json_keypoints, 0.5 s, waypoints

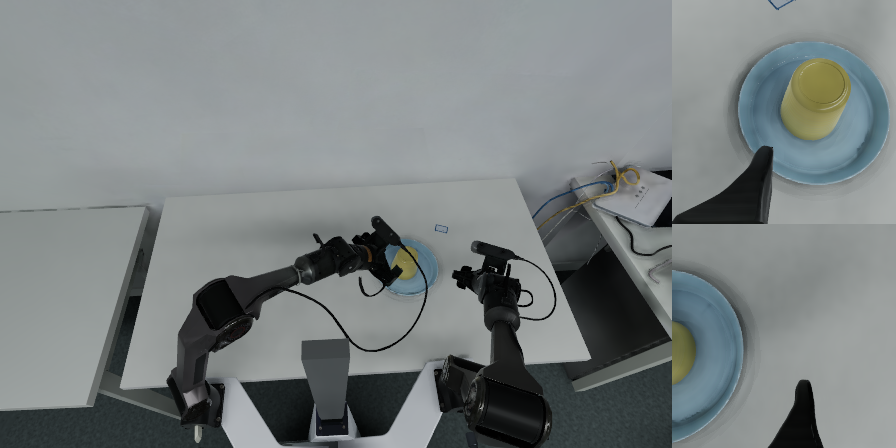R 222 -386 132, 46 -20 -86, -41 -91 0, 59. L 288 -162 152, 34 -54 -77, -85 -53 0, 88. Camera -160 -26 998, 55 -1 -83, -5 -100 -2
{"right": {"points": [166.4, -361.5, 235.4, 238.0, -349.4, 131.9, 205.7, -422.0, 131.6]}, "left": {"points": [247.0, -97.4, 245.0, 242.5, -190.6, 152.2, 333.6, -133.2, 152.7]}}

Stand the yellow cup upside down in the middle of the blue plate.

{"done": true}
